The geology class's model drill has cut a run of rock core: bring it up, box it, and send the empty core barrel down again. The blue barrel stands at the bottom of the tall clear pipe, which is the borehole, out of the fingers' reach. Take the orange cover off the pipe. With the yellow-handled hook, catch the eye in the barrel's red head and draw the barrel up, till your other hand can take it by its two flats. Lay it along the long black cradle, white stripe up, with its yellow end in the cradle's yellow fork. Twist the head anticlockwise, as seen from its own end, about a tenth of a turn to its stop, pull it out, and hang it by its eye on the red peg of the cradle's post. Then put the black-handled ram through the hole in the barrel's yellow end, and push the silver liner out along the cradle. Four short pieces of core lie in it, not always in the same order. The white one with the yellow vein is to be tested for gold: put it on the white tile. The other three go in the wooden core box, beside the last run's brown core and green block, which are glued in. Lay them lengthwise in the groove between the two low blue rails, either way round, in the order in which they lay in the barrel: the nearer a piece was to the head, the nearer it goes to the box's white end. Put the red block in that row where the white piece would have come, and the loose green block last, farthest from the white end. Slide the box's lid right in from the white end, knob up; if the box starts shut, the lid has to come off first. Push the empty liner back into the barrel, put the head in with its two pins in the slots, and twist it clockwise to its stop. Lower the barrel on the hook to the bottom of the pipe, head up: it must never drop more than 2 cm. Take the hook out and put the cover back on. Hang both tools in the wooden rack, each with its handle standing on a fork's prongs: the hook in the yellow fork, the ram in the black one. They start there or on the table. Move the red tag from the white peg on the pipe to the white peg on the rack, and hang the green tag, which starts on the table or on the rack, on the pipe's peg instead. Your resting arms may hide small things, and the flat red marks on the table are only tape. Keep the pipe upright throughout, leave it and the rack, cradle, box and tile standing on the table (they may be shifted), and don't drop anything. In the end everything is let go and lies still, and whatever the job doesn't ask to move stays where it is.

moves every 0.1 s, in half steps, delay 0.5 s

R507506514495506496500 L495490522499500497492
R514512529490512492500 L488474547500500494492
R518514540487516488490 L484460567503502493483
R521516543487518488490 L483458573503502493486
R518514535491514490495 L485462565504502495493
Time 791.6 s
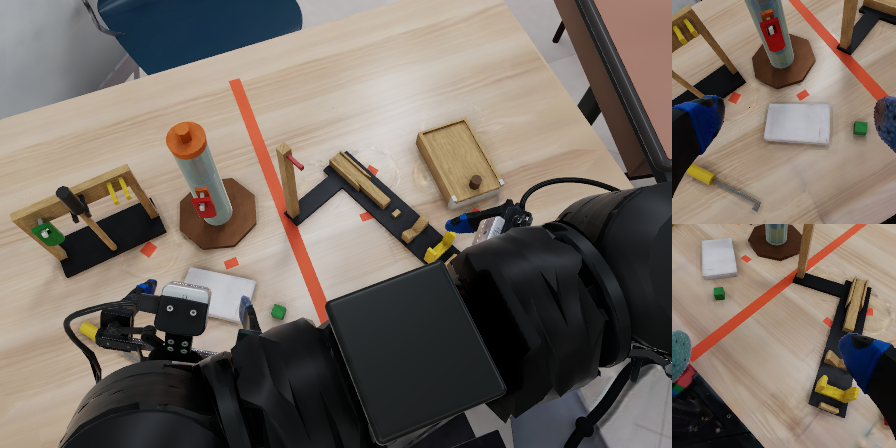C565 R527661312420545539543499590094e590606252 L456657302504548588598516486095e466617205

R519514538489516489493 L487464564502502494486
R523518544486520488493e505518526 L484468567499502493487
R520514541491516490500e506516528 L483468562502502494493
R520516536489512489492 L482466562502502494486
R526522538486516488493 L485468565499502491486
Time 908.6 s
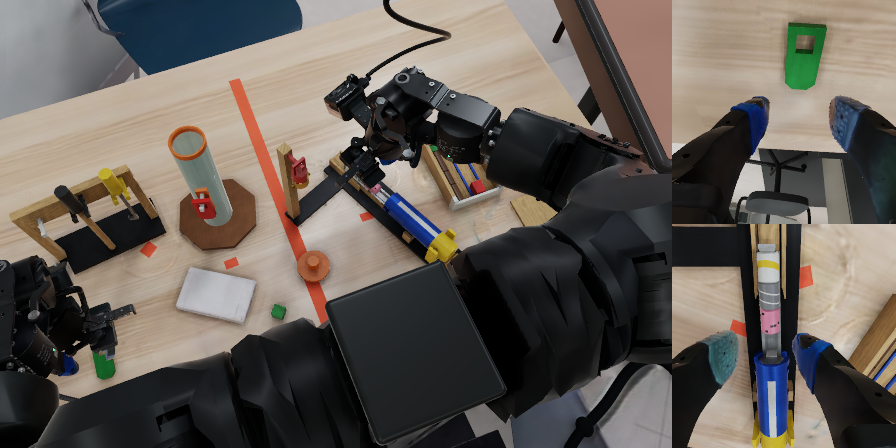C565 R514685356489598513574499568035e562625317 L414694285506598483591502542038e434625247

R504524491
R501522496
R502522494
R501520496
R501514498
R501514496
R501516496
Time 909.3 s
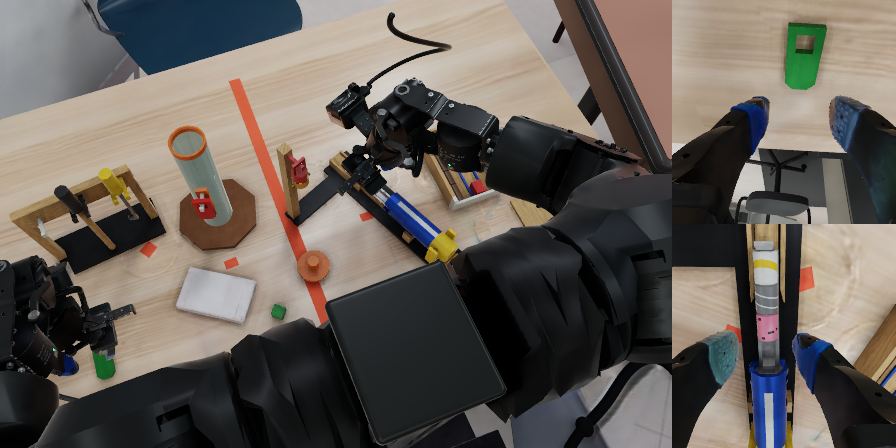C565 R514690356488598515573499568035e561626316 L414694285506598483591502542038e434625247

R501518496
R501512496
R501506496
hold
R499502497500500500465
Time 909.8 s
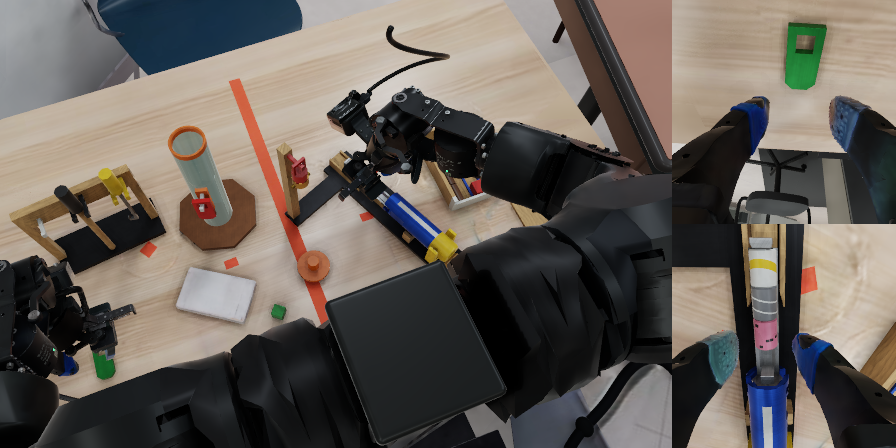C565 R515693355488598515573499568035e560627315 L414694285506598483591502542038e434625247

R499502497500500500465
R499502497500500500481
R501502498500500500486
R501502498500500500486
R501502498500500500486
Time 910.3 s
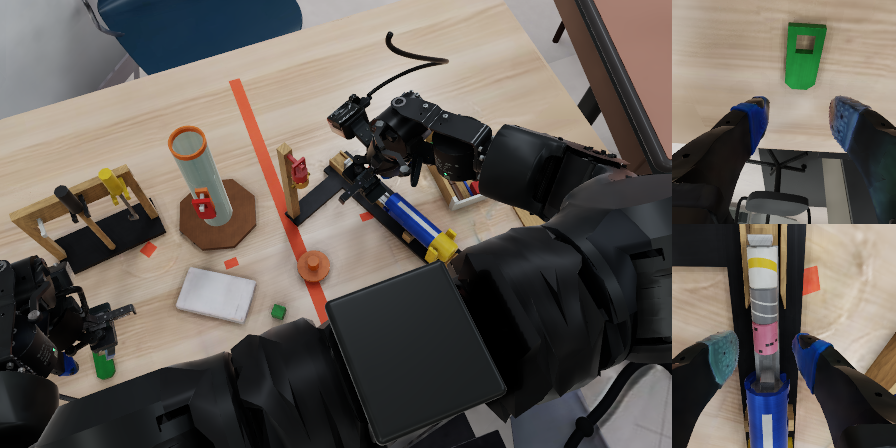C565 R515695355488598514573499568028e560627315 L414694285506598483591502542038e434625247

hold
hold
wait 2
R500486504
R503472510
R503458510
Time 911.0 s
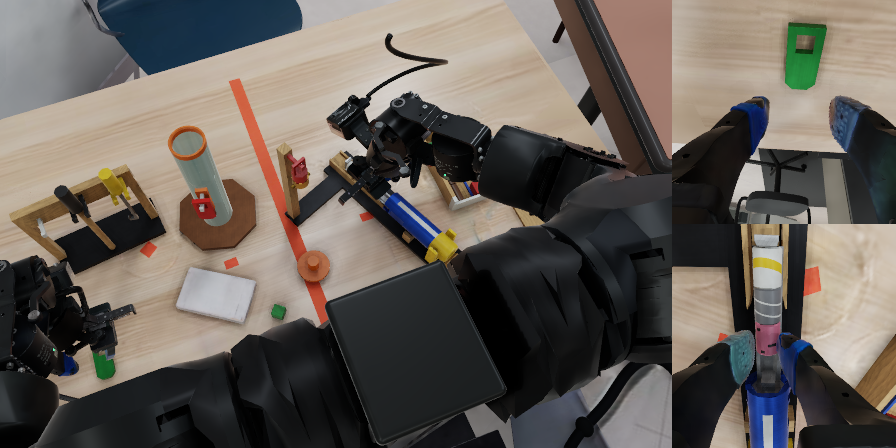C565 R515695355488598515573498569015e560627315 L414694285506598483591502542038e434625247

R500450511
R518452514502508501490
R541456516501514503490
R563478525502520501490
R569498528500522500490
R569508526499522502490
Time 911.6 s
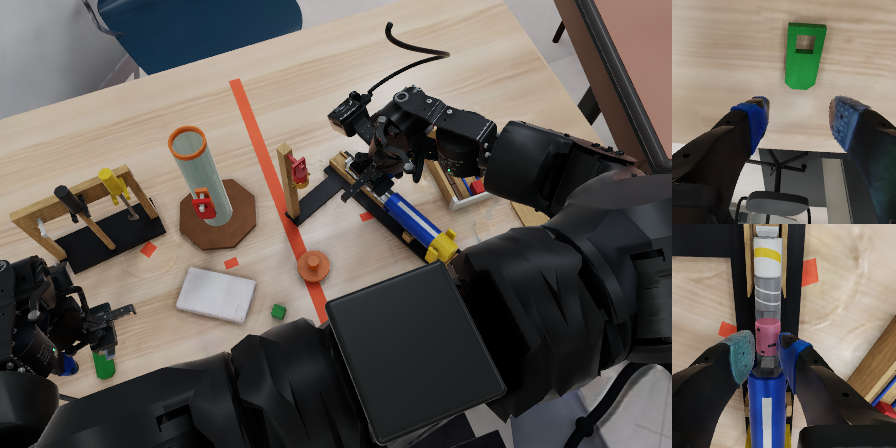C565 R515691355489599513572498569015e562626315 L414694285506598483591502542038e434625247

R551502523500516500490
R551502523500516500490
R557504525500520504490
R574506530500524500490
R552502521501516498490
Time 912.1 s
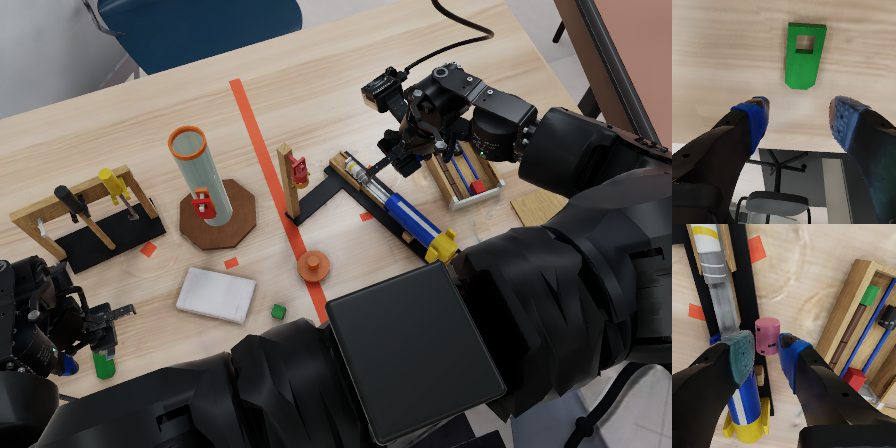C565 R527686359490598515581500559015e569623315 L414694285506598483591502542038e434625247

R536504519501512503490
R536510517501512503490
R543512517500514500490
R533508513500512500490
R524504514500510500490
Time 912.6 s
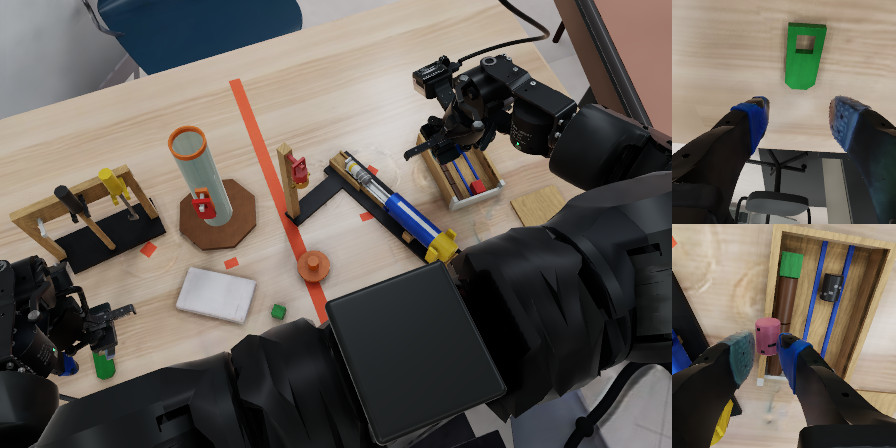C565 R542688363492598516589500545015e574621313 L414694285506598483591502542038e434625247

R517502511499506502490
R510504508
R501506507
R498510506
R497512503
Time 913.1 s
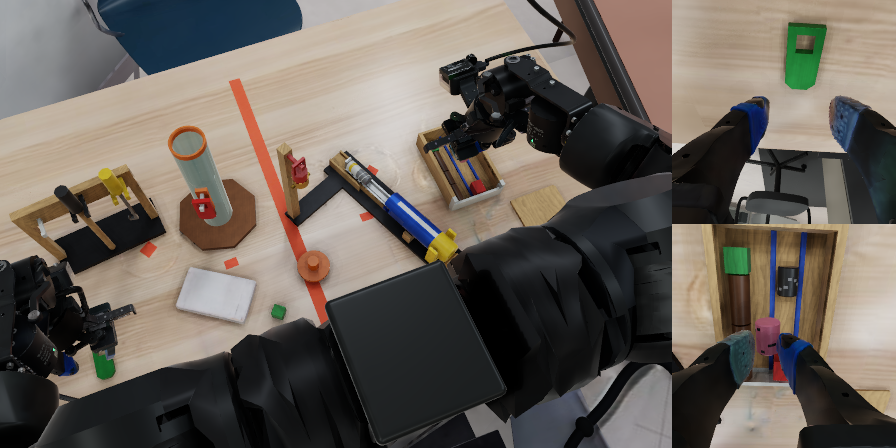C565 R550691366493598516593501537015e575621312 L414694285506598483591502542038e434625247

R499510504
R499506504
R499500504
R499498504
R499496504e495506496
